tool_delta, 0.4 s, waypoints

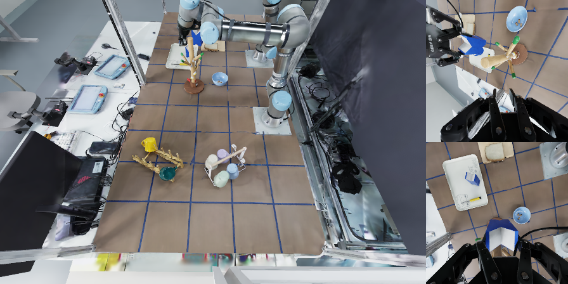R -91 639 1215, 0 100 0, 97 0 -26, 65. L -175 586 1019, -29 85 45, 17 50 -85, 34. Camera 1015, 2 87 49, 100 -3 0

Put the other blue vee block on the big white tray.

R506493488500500500460 L500500500500500500499
